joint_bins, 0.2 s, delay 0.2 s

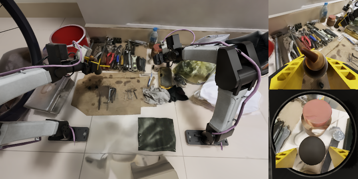R joints 21 124 84 -12 1 1, 508 -169 49, 58 21 -78, 34 -94 0, 84. L joints -6 78 43 -2 25 16, 370 252 155, 67 -50 -55, -58 -81 3, 45. Camera -33 3 613, 46 2 -89, 3 -100 -1

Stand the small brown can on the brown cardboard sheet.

128 129 129 127 127 128 223 130 135 117 145 128 129 0
